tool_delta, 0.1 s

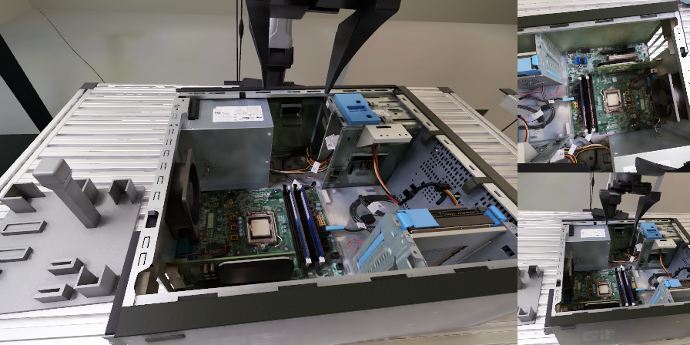R 53 138 288, -2 89 -45, -100 -2 2, 74. Camera 382, 3 73 69, 100 -5 0

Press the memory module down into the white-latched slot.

R497499478507504491499
